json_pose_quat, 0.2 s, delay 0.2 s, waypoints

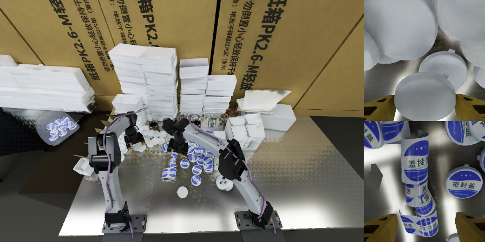R 309 62 96, -2 17 -99, -22 -96 -16, 55. L 400 316 47, -5 -1 -100, 41 -91 -1, 54. Camera -95 18 826, 66 1 -75, -2 -100 -3
{"right": {"position": [0.309, 0.062, 0.096], "rotation": [0.083, -0.990, 0.109, 0.018], "gripper": 0.055}, "left": {"position": [0.400, 0.316, 0.047], "rotation": [0.002, -0.978, -0.208, 0.027], "gripper": 0.054}}

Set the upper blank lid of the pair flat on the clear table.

{"right": {"position": [0.327, 0.068, 0.086], "rotation": [0.099, -0.983, 0.150, 0.046], "gripper": 0.054}, "left": {"position": [0.396, 0.311, 0.075], "rotation": [0.001, -0.978, -0.209, 0.008], "gripper": 0.048}}
